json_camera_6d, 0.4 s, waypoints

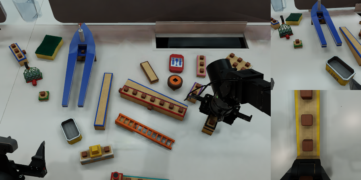R 244 77 768, 11 36 93, 89 38 -25, 31. L -279 135 633, 14 -62 77, 99 11 -8, 89. Camera 719, 0 -57 -82
{"right": {"position": [0.244, 0.077, 0.768], "rotation": [0.446, -0.850, 0.280, 0.889, 0.382, -0.254], "gripper": 0.031}, "left": {"position": [-0.279, 0.135, 0.633], "rotation": [0.037, -0.777, -0.628, 0.990, 0.114, -0.082], "gripper": 0.089}}

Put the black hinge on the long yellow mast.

{"right": {"position": [0.245, 0.076, 0.768], "rotation": [0.446, -0.850, 0.280, 0.889, 0.382, -0.254], "gripper": 0.052}, "left": {"position": [-0.279, 0.135, 0.633], "rotation": [0.037, -0.777, -0.628, 0.990, 0.114, -0.082], "gripper": 0.089}}
